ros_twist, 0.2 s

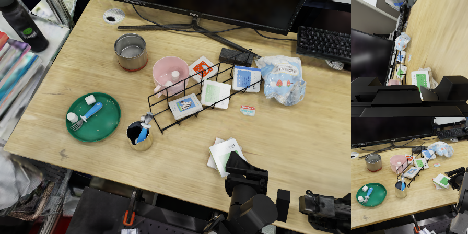R 348 -124 93, 91 -11 -39, -40 -30 -86, 58. Camera 151 -7 753, 40 11 -91, 26 -97 0

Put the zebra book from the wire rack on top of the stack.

twist: {linear: {x: 0.079, y: 0.126, z: -0.013}, angular: {x: 0.04, y: 0.68, z: 0.26}}
gripper: {position: 0.058}
